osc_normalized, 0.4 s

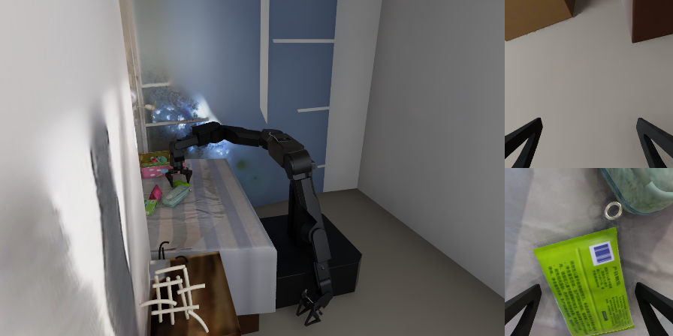R 675 -216 21, -2 14 -99, 93 36 3, 97. L 156 455 -492, 79 20 -58, 0 -95 -32, 99. Base. Camera 717 1547 796, -25 -90 -37, -96 27 0

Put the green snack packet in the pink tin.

[-0.018, 0.015, -0.015, 0.007, 0.019, 0.009, -0.11, 0.000, 0.000, 0.000, 0.000, 0.000, 0.000, -0.99, 0.000, 0.000, 0.000]
